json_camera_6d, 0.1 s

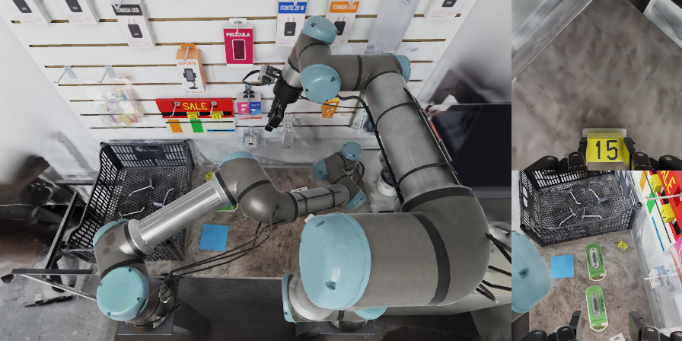R 45 -151 853, -32 52 79, 17 -79 59, 52. L 382 80 1311, 5 51 86, 69 60 -41, 38. Camera 1162, 0 -55 -83
{"right": {"position": [0.045, -0.151, 0.853], "rotation": [-0.933, -0.324, -0.159, 0.174, -0.790, 0.588], "gripper": 0.052}, "left": {"position": [0.382, 0.080, 1.311], "rotation": [0.726, -0.609, 0.319, 0.686, 0.604, -0.406], "gripper": 0.038}}

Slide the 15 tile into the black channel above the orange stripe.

{"right": {"position": [0.045, -0.151, 0.853], "rotation": [-0.932, -0.324, -0.159, 0.174, -0.790, 0.588], "gripper": 0.052}, "left": {"position": [0.383, 0.073, 1.301], "rotation": [0.726, -0.608, 0.320, 0.685, 0.605, -0.405], "gripper": 0.000}}
